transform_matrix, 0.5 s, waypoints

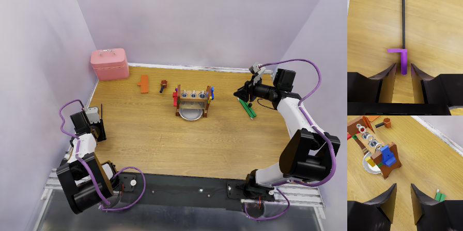R 396 -241 205, 61 70 -37, 76 -65 0, 29. L 214 411 28, 62 17 -77, 26 -96 0, 29. Camera -171 36 843, 54 2 -84, 6 -100 2
right matrix: 0.241 0.758 0.606 0.396 0.279 -0.652 0.705 -0.241 0.929 -0.001 -0.369 0.205; gripper: 0.029
left matrix: 0.741 0.263 0.617 0.214 0.204 -0.965 0.166 0.411 0.639 0.003 -0.769 0.028; gripper: 0.029

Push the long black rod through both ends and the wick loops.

right matrix: 0.242 0.758 0.605 0.396 0.279 -0.652 0.705 -0.241 0.929 -0.001 -0.369 0.205; gripper: 0.030
left matrix: 0.738 0.281 0.613 0.222 0.217 -0.960 0.179 0.412 0.639 0.001 -0.769 0.019
